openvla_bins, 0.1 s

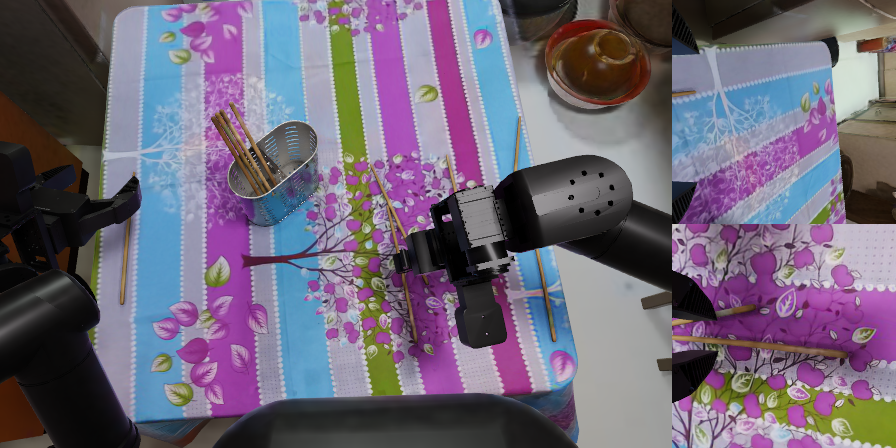R 120 59 738, -15 21 97, -96 19 -19, 25. L -337 -75 709, 18 -56 81, 98 18 -10, 94. Camera 769, 0 -31 -95

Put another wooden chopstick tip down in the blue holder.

133 131 131 132 131 120 69 128 128 128 128 128 128 255
